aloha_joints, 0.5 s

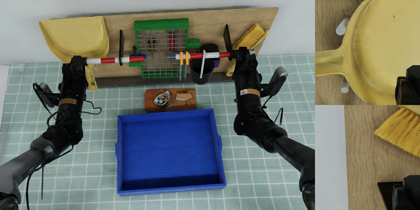R joints 20 97 -47 34 -45 66, 471 -221 239, 99 -5 -9, -9 0 -100, 24. L joints -17 92 -43 -24 -42 -74, 457 237 239, 99 1 -10, 10 0 100, 24. Camera 12 -9 858, 45 3 -89, 0 -100 -4
[-0.300, 1.604, -0.743, -0.426, -0.736, -1.294, 0.24, 0.341, 1.690, -0.827, 0.597, -0.792, 1.160, 0.24]

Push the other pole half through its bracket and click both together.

[-0.430, 1.650, -0.802, -0.613, -0.780, -1.161, 0.00, 0.341, 1.690, -0.827, 0.597, -0.792, 1.160, 0.00]
